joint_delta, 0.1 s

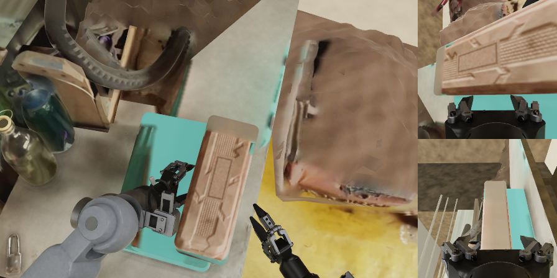R joints -77 54 15 93 108 -28 -29, 449 -130 97, 72 69 0, 0 0 -100, 90. L joints 54 -74 -2 -115 69 25 65, 495 21 94, 62 -31 -73, -76 2 -65, 68. Camera 146 -95 1024, 44 9 -89, 20 -98 0

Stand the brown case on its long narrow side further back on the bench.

R538528480486494506527500 L517526471479465479499499
